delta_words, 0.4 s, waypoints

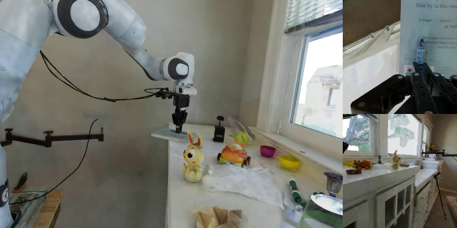R 51 203 899, 0 100 -1, 42 1 91, 9. Camera 248, 1 14 99, 100 -8 0

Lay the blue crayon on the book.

R right 8 down 15 away 6 tipaway 1 close 9
